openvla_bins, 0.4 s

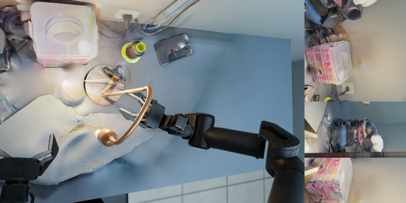R -81 3 749, -85 -44 -30, 39 -89 22, 49. L -296 59 561, 0 -95 32, 88 15 44, 107. Camera 852, 42 -2 -91

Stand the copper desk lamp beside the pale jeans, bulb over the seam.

141 131 118 128 128 128 119 128 128 128 128 128 128 255
